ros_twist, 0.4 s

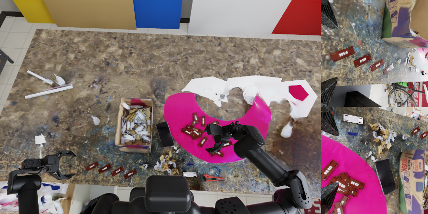R 377 -215 160, -2 49 -87, 100 4 0, 95. L 216 497 96, 13 -72 -69, -98 -18 0, 95. Camera 75 15 1280, 41 2 -91, 5 -100 0

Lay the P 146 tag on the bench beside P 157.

finished: true
